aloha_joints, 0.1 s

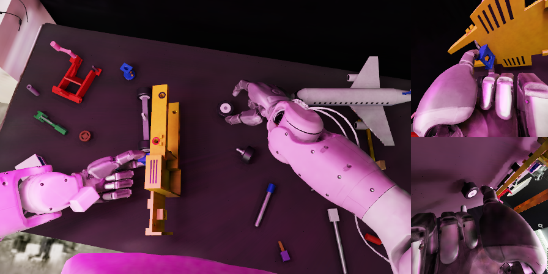R joints 67 -30 -1 71 -79 -3 -18, 539 -26 63, 0 50 -87, -99 13 8, 64, tips -56 -60 201, -53 -136 201, -26 -78 97, -6 -81 91, 13 -87 80. L joints 71 -69 -30 102 36 7 -4, 361 164 104, 41 -89 19, -9 -24 -97, 42, tips -52 73 194, -54 127 195, -28 80 95, -9 83 91, 11 89 80. Camera 220 2 802, 30 5 -95, 16 -99 0
[1.244, -1.197, -0.516, 1.780, 0.632, 0.120, -0.065, 0.44, -0.052, 0.073, 0.194, -0.054, 0.127, 0.195, -0.028, 0.080, 0.095, -0.009, 0.083, 0.091, 0.011, 0.089, 0.080, 1.174, -0.522, -0.024, 1.242, -1.381, -0.060, -0.310, 0.68, -0.056, -0.060, 0.201, -0.053, -0.136, 0.201, -0.026, -0.078, 0.097, -0.006, -0.081, 0.091, 0.013, -0.087, 0.080]

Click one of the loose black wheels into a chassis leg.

[1.244, -1.197, -0.516, 1.780, 0.632, 0.120, -0.065, 0.00, -0.053, 0.073, 0.195, -0.054, 0.127, 0.195, -0.028, 0.080, 0.095, -0.009, 0.083, 0.091, 0.011, 0.089, 0.080, 1.160, -0.492, -0.029, 1.201, -1.387, -0.075, -0.299, 0.70, -0.056, -0.061, 0.201, -0.053, -0.135, 0.201, -0.026, -0.078, 0.097, -0.006, -0.081, 0.091, 0.013, -0.087, 0.080]
